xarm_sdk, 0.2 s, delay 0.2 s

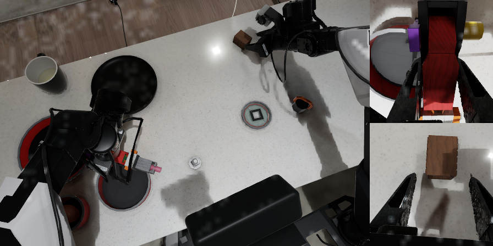R 554 -350 44, 66 26 -71, 38 -93 1, 56. L 379 170 97, 13 16 -98, 76 -65 -1, 34. Camera 186 51 718, 29 -13 -95, -41 -91 0
right.set_servo_cartesian([553.6, -350.3, 44.0, 179.5, -45.0, 22.6])
right.set_gripper_position(472)
left.set_servo_cartesian([378.7, 170.4, 96.6, -179.3, -11.9, 49.0])
left.set_gripper_position(285)

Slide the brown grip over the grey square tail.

right.set_servo_cartesian([558.8, -346.3, 38.5, 180.4, -44.7, 21.9])
right.set_gripper_position(470)
left.set_servo_cartesian([378.7, 170.5, 96.6, -179.3, -11.8, 49.0])
left.set_gripper_position(0)
